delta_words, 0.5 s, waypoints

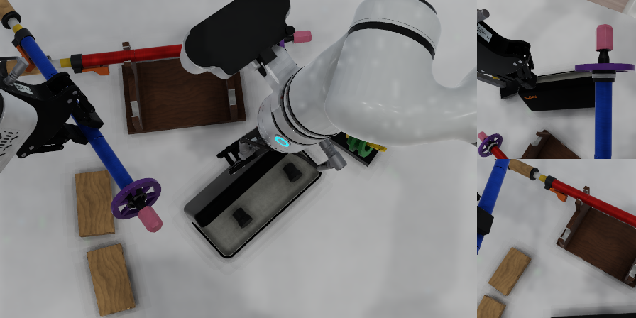R 5 761 213, -28 96 8, 77 17 62, 0. L -154 721 225, 50 86 8, -66 43 -62, 15. Camera 924, 0 97 26, 100 0 0

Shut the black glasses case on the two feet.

R left 7 down 32 away 8 tipaway 5 ccw 2 tipright 5 L left 1 tipaway 0 close 15
